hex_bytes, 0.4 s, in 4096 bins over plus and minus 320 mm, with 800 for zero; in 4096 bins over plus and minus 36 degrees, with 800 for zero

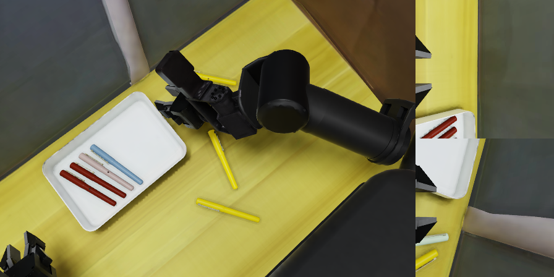R -84 778 261, -61 72 35, 55 5 84, 32. L -339 743 -35, -44 71 55, 78 -1 63, 31. Camera 857, 0 98 22, 100 0 0

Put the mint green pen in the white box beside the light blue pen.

79891A7D77CA7CE780B2C800800800800800800B7A
